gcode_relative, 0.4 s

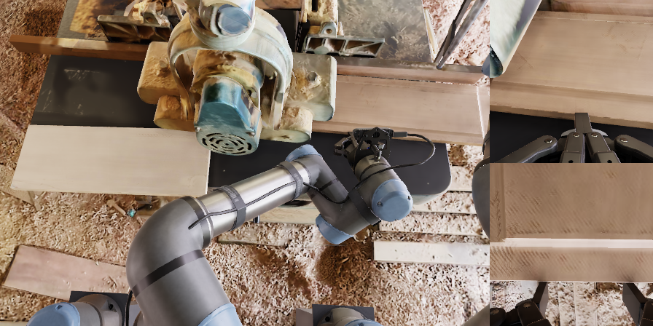R 592 -744 6, 0 10 -99, 100 -4 -1, 70. L 511 -339 18, 77 5 -64, 7 -100 0, 0. Camera 103 -94 878, 35 4 -94, 5 -100 -3

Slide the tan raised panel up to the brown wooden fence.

T1 G91 G1 X5.7 Y23.4 Z-0.1 A0.0 B0.0 C0.0 S70.3
T2 G91 G1 X1.2 Y0.0 Z0.1
